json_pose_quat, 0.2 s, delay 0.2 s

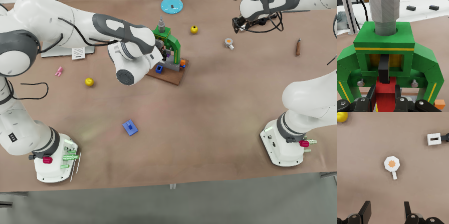R 498 -391 192, 12 0 -99, 26 -97 3, 51. L 416 23 182, 78 -37 -50, -43 -90 1, 29. Camera -315 14 1057, 41 -2 -91, -6 -100 -1
{"right": {"position": [0.498, -0.391, 0.192], "rotation": [0.009, 0.990, 0.130, 0.061], "gripper": 0.051}, "left": {"position": [0.416, 0.023, 0.182], "rotation": [0.112, 0.845, -0.188, 0.488], "gripper": 0.029}}

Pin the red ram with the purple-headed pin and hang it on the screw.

{"right": {"gripper": 0.050}, "left": {"position": [0.425, 0.018, 0.181], "gripper": 0.000}}
